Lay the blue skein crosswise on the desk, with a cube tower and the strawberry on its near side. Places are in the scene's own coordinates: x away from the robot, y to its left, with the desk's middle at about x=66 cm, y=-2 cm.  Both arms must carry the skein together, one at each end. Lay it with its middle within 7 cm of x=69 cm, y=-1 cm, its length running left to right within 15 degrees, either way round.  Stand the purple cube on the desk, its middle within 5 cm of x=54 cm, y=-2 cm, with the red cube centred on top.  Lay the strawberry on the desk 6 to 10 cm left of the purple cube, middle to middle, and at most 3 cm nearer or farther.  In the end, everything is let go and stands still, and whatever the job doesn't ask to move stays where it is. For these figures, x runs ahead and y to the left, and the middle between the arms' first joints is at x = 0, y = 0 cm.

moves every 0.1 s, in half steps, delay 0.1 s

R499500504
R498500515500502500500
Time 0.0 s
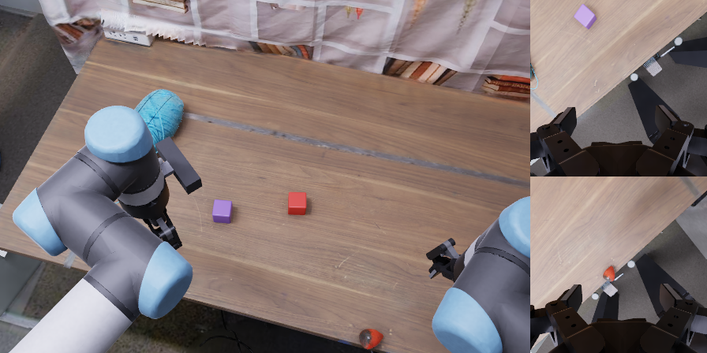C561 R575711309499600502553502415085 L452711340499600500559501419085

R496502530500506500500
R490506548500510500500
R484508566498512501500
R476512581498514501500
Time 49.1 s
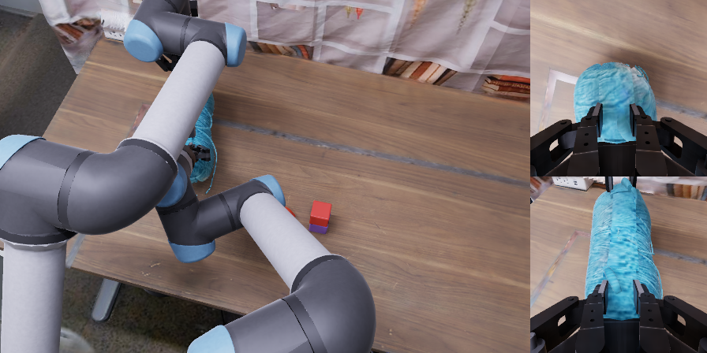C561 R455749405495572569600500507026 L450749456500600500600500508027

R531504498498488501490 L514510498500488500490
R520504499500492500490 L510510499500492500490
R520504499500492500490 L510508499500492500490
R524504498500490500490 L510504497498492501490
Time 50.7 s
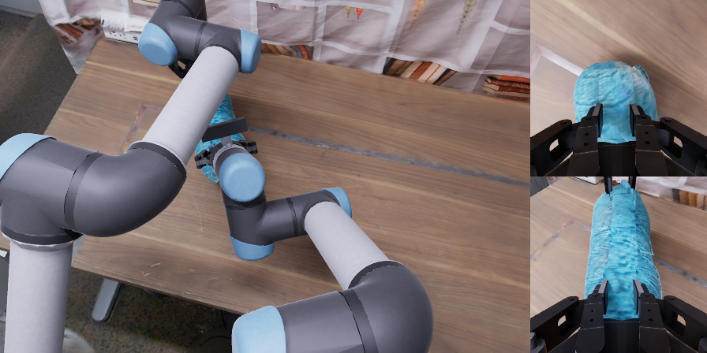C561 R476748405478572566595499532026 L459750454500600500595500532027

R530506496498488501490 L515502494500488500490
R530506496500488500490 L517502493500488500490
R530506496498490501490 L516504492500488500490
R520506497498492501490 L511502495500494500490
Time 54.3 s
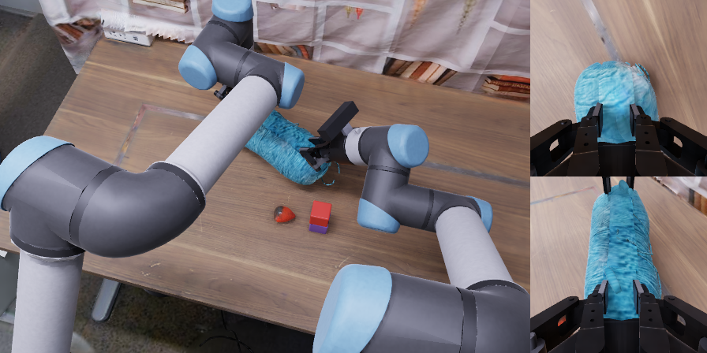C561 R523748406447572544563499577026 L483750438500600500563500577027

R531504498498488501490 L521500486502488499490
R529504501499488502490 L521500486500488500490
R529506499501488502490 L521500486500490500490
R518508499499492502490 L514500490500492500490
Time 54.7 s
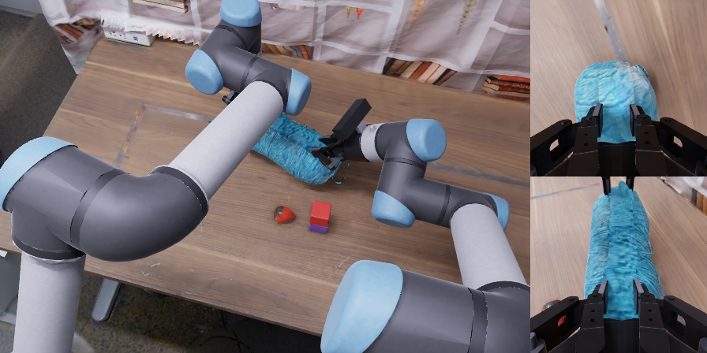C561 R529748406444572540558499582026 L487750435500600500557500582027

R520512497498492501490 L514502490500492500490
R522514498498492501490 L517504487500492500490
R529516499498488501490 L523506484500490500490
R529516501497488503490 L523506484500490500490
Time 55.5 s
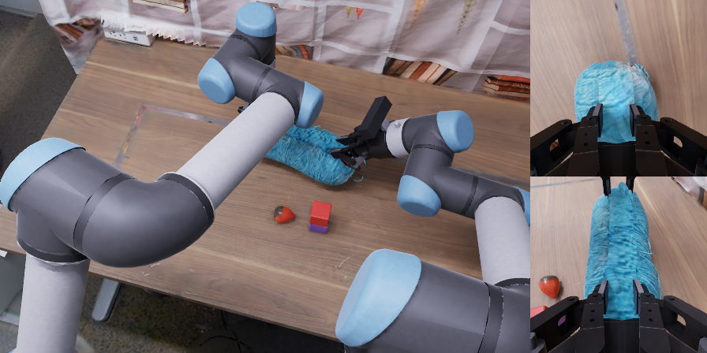C561 R541749406439572533546499589026 L495752429500600500546501589027

R518514499498492501490 L514504490500494500490
R518518499498492501490 L514506490500494500490
R520520499497492503490 L518510489500492500490
R529524499497490503490 L525514485500488500490
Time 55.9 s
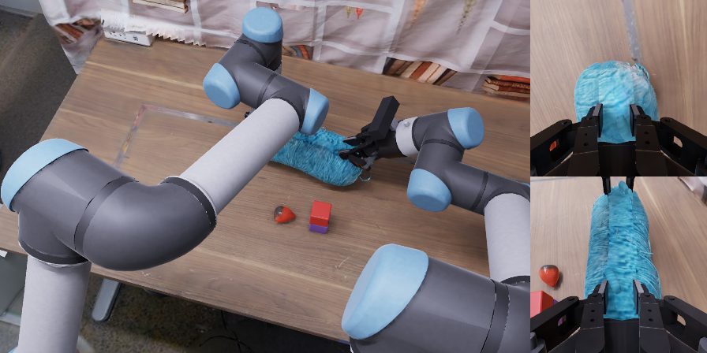C561 R545751406438572529541499591026 L498753427500600500542500591027

R529522499499490502490 L523512484500488500490
R527524499499490502490 L523514484500490500490
R527522499499490502490 L523514484500490500490
R527524499496490501490 L523514486500490500490
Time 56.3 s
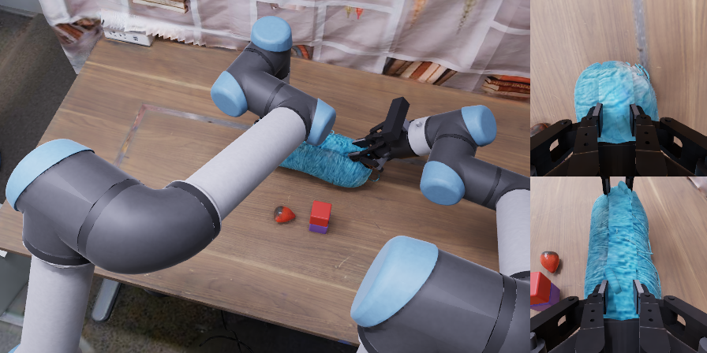C561 R550753406436572526536499593026 L501755424500600500536500593027

R529522499498490501490 L525516483500490500490
R518520499498492501490 L516512490500494500490
R520516499499492502490 L517508487500492500490
R522516498497492503490 L519506487500490500490
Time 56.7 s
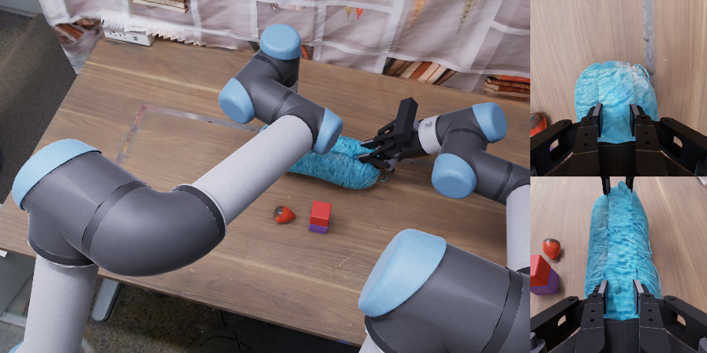C561 R555754406435572522531498595026 L505757421500600500531500595027

R531516498497490503490 L526506483500488500490
R529518499498490501490 L526506483500490500490
R518516499498492501490 L518504489500494500490
R506522498 L507512494
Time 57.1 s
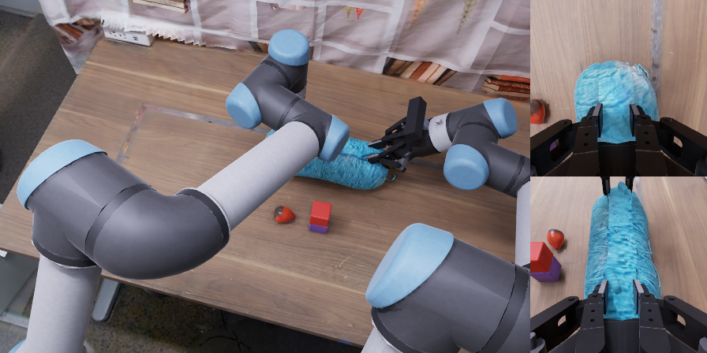C561 R560755406433572518525499597026 L510758418500600500525500597027

R498530499 L500520500
R498532499 L500522500
R497528497 L501522502
R497522497 L500518500
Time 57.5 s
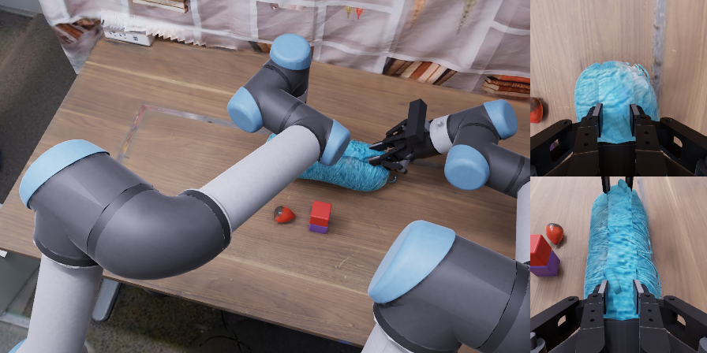C561 R560758406433572518524499597026 L510759418500600500525500597027

R497520497 L498516501
R497518497497500503540 L498514499498500501540
R497516497499500502540 L498514501498500501540
R495516497499500502540 L498514501500500500540
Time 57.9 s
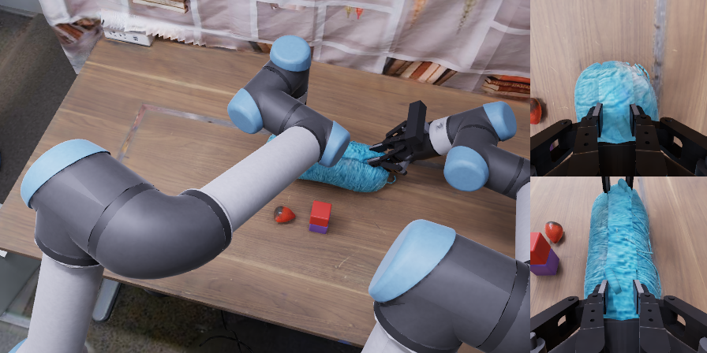C561 R561759406433572517524499597031 L510760418500600500525500597032

R495514497498500501540 L498512501501500502540
R495512497496500501537 L498510501501500502537
R495512497497500503524 L500506500498500501525
R493498498499500502511 L501494502498500501514
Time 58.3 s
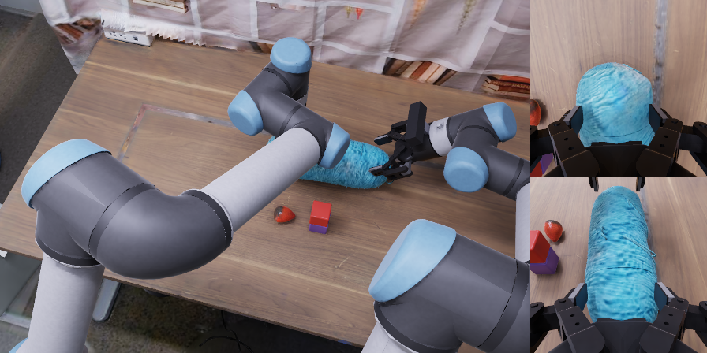C561 R561759406433572518524499597079 L510761418500600500525500597077

R493488498 L501482502
R493488498 L499484502
R493486498 L501480502
R493480498 L501476504
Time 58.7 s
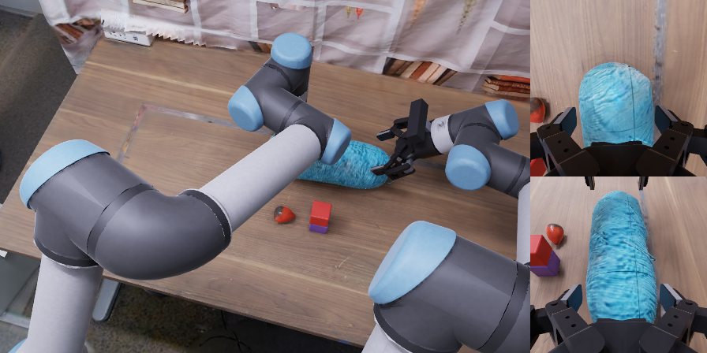C561 R561757406433572518524499597085 L510759418499600499525501597085

R493472498 L501468504
R496472499 L501466504
R496470499 L501464502
R494470500 L501464504
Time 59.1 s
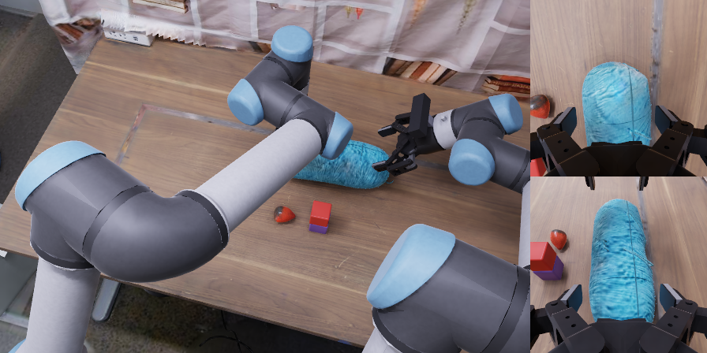C561 R561751406433572518524499597085 L510753418499600499525501597085

R493480498 L501476504
R494492500 L501488504
R496500499 L501496502
R496502499 L501496502
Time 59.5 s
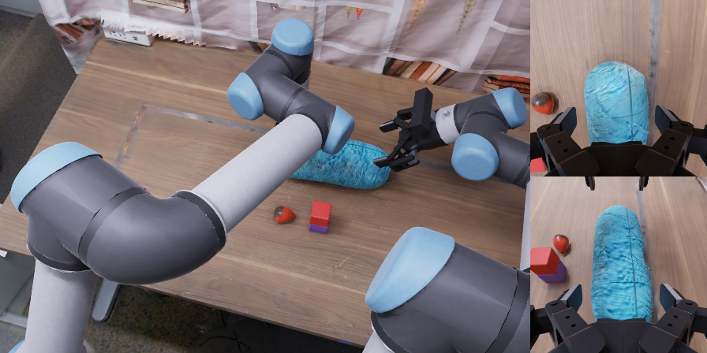C561 R561748406433572518524499597085 L510750418499600499525501597085

R493504498
R493504498
R493504498
R496504499
R496504499
R496504499
R496506499
R496506499
R496504499
R496504499
R496504499
R496504499
R498504499
R498504499
R498504499
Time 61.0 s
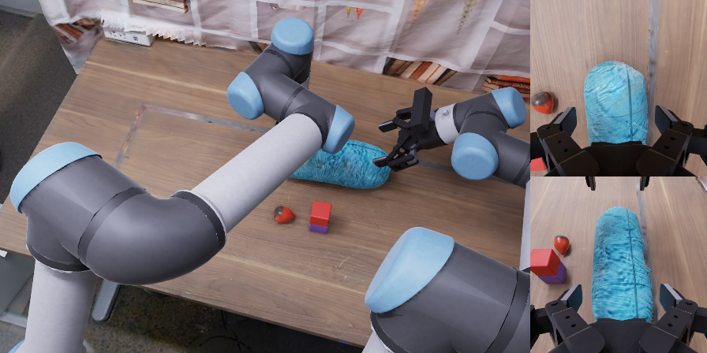C561 R560748406433572517524499597085 L510750418499600500525501597085

R499504498
hold
hold
hold
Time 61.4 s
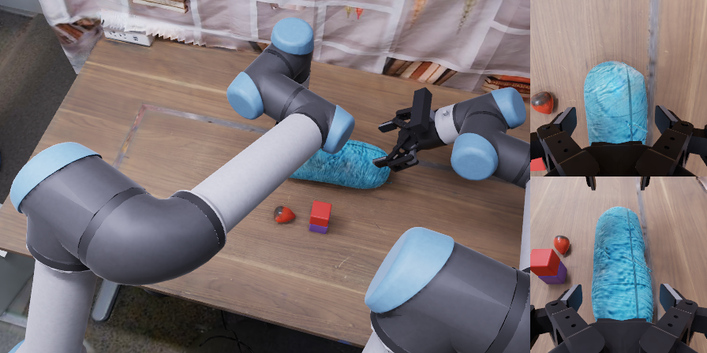C561 R560748406433572517524499597085 L510749418500600500525501597085

hold
hold
hold
hold
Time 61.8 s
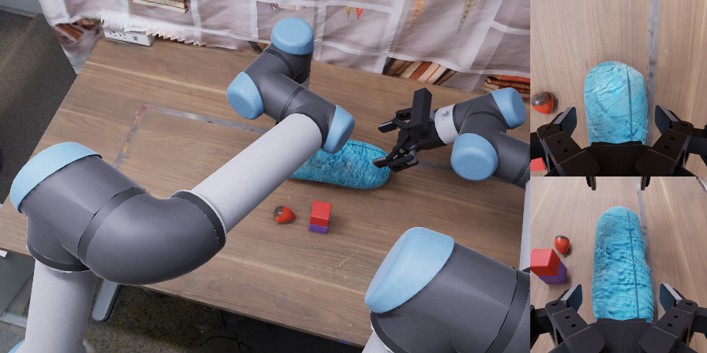C561 R560748406433572517524499597085 L510749418500600500525501597085

done
